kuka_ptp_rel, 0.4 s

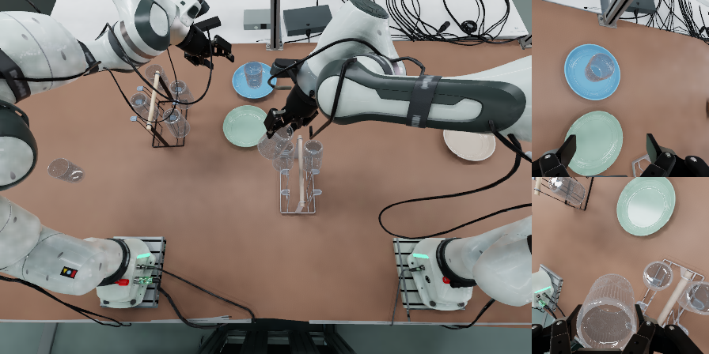R joints 33 3 18 -115 26 129 15, 328 5 319, -15 40 -90, 34 -84 -43, 68. L joints -17 15 -6 -108 -36 137 7, 615 185 279, 16 -51 -85, -15 -86 49, 89. Camera -10 29 936, 32 2 -95, 0 -100 -2

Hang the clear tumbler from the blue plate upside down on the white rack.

R: PTP_REL {A1 1.91, A2 -5.20, A3 1.07, A4 -4.55, A5 -8.42, A6 -4.94, A7 -2.43}
R: GRIP(28.6)
L: PTP_REL {A1 -6.72, A2 9.30, A3 3.99, A4 10.56, A5 12.98, A6 1.92, A7 -5.89}
L: GRIP(89.0)
